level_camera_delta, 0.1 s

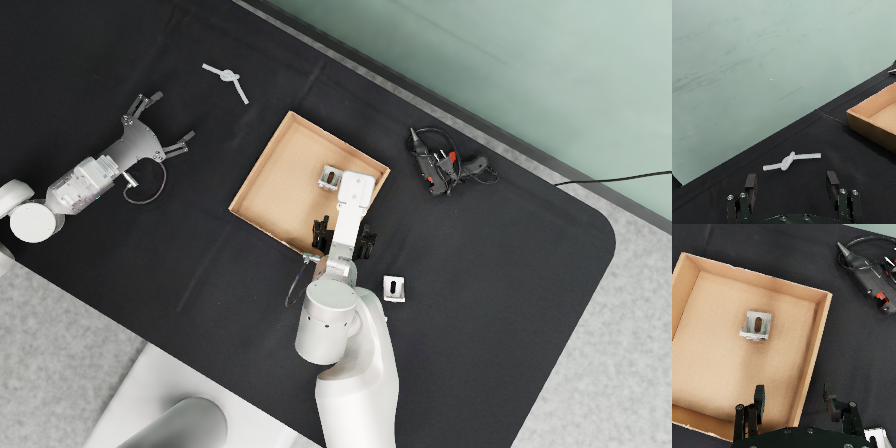R 16 806 52, 11 87 49, 97 0 -23, 58. L -267 808 232, 74 13 66, 59 35 -73, 70. Camera 889, 0 100 7, 100 0 0

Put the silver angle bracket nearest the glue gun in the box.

R521505467499496500501
